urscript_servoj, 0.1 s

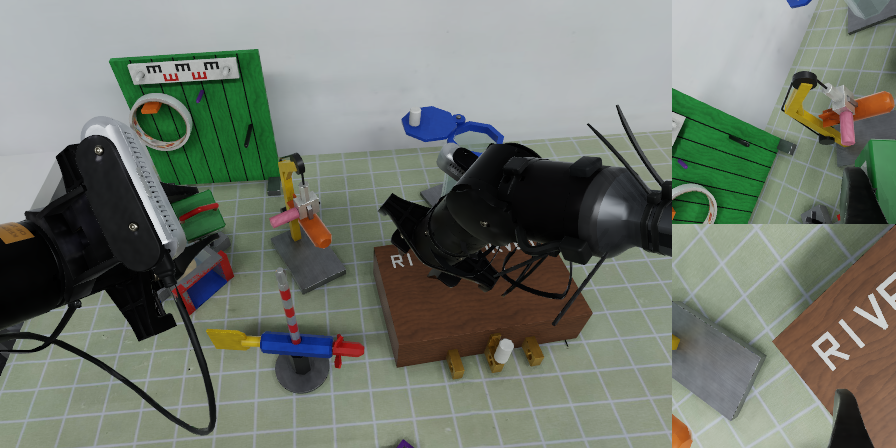R joints 39 107 -76 -15 39 85, 371 -51 119, 42 16 -89, -52 -76 -39, 38. L joints -12 56 -45 -39 30 89, 288 167 294, 72 -47 -52, -69 -37 -62, 34. Camera 18 34 588, 66 3 -75, -1 -100 -5
servoj([0.6871, 1.8621, -1.3178, -0.2662, 0.6882, 1.4875]) # right
rq_move(159) # right
servoj([-0.2093, 0.9690, -0.7853, -0.6780, 0.5250, 1.5583]) # left
rq_move(169) # left

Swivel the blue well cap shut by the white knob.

servoj([0.6676, 1.8955, -1.3967, -0.3820, 0.6806, 1.4159]) # right
rq_move(157) # right
rq_move(255) # left
